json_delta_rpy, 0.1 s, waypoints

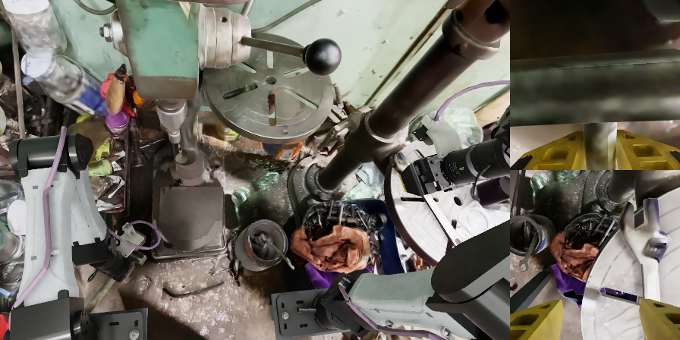R 220 -407 526, 22 3 -97, 25 -97 2, 53. L 165 230 50, -1 -8 -100, -57 -82 7, 20. Camera 21 39 1013, 41 -21 -89, -10 -98 19

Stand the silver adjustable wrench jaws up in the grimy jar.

{"right": {"position": {"x": -0.4, "y": -4.0, "z": -6.0}, "rotation": {"roll": 0.5, "pitch": 0.4, "yaw": 1.3}, "grip": 0.55}, "left": {"position": {"x": 39.8, "y": -4.2, "z": 50.0}, "rotation": {"roll": -3.6, "pitch": -6.9, "yaw": -1.9}, "grip": 0.00}}
